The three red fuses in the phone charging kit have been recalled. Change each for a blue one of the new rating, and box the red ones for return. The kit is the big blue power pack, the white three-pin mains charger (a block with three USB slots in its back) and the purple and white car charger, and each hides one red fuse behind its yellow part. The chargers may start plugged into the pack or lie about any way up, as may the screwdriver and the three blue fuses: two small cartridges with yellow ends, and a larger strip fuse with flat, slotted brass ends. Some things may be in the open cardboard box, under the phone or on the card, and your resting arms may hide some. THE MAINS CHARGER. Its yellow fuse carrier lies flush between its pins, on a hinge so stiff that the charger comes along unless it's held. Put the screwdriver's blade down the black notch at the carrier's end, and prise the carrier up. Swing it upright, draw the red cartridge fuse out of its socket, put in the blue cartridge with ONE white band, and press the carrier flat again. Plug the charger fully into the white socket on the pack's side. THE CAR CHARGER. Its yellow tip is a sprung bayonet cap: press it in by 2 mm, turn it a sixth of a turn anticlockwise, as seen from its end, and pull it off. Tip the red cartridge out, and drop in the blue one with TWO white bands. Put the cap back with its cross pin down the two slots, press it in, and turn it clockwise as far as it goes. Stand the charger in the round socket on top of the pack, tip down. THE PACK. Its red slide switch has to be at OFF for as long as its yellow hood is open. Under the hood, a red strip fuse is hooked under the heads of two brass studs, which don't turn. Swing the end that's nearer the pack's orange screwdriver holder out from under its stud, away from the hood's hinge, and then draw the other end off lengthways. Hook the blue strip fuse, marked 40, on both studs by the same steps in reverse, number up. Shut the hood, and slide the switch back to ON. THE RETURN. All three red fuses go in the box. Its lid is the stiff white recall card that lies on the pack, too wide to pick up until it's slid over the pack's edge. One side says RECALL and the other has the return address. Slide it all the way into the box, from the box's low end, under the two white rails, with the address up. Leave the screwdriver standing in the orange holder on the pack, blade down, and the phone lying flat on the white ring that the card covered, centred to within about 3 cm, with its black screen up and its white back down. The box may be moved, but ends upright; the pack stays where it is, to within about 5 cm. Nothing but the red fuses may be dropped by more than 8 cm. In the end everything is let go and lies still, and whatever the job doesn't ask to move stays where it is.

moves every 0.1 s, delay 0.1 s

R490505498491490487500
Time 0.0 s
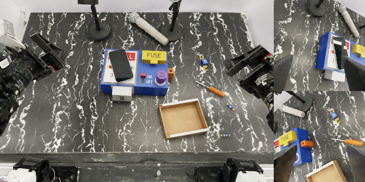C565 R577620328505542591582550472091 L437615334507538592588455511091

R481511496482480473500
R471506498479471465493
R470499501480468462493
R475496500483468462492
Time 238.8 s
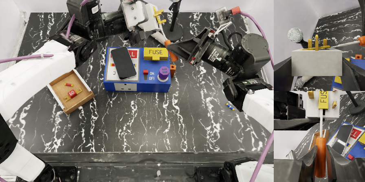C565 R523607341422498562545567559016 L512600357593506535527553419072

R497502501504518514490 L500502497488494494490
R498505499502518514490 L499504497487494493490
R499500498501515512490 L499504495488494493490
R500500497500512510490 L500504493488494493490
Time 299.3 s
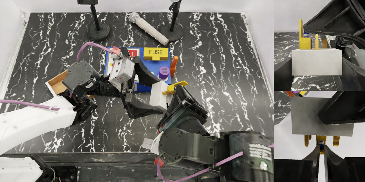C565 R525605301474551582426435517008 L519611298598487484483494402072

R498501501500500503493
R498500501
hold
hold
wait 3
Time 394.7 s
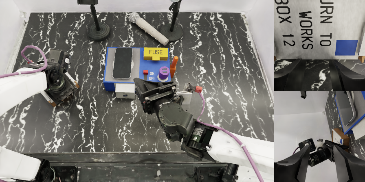C565 R501630319467521592510598482044 L428674326472592528572501570041

hold
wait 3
L504493487497500501500
L509487474494501502500
L508469475494503502500
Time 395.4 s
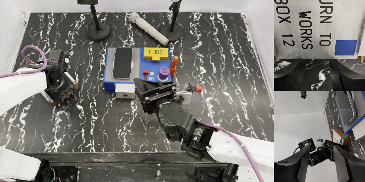C565 R501630319467521592510598482044 L428674325472592527572502569041

L506451480497504501500
L494436486502507501500
L484432484503510501500
L472436476503513501500
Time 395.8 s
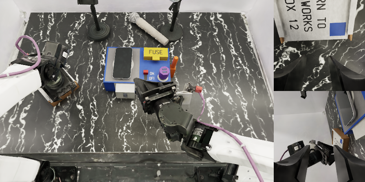C565 R501630319467521592510598482044 L430657324474590534576498565041

L462440472503514501500
L461446474504512502500
L464449477505511502500
L477463483503509501500
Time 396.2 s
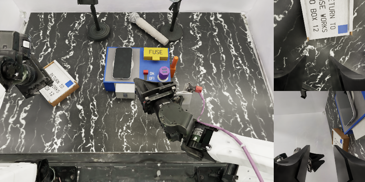C565 R501630319467521592510598482044 L416638320475586544580493560041

L486476486501508501500
L497491489498507500500
L502498490498505499500
L503499492499503499500
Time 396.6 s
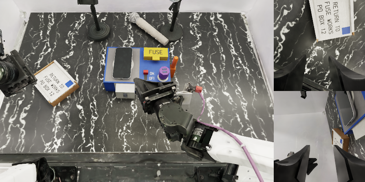C565 R501630319467521592510598482044 L412632318476585547583493555041

L502498494
L502498494
L502498494
L501498495
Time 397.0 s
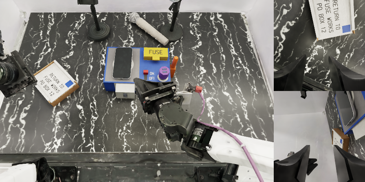C565 R501630319467521592510598482044 L413632318477585547584493554041

L501499496
L500501497
L500502499
hold
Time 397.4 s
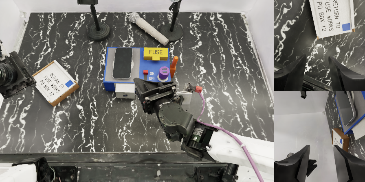C565 R501630319467521592510598482044 L413631317477585547584493554041

hold
hold
hold
hold
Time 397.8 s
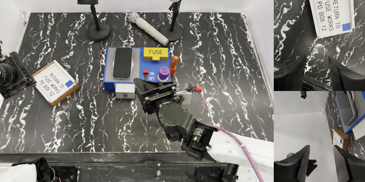C565 R501630319467521592510598482044 L413631317477585547584493554041

hold
hold
hold
hold
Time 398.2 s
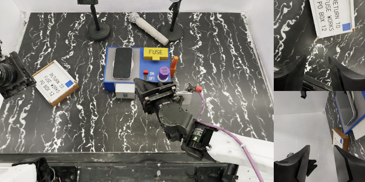C565 R501630319467521592510598482044 L413631317477585547584493554041

hold
hold
hold
hold
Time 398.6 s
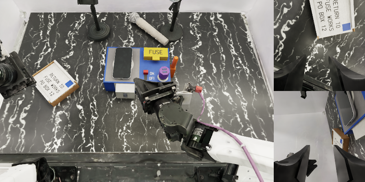C565 R501630319467521592510598482044 L413631317477585547584493554041

done
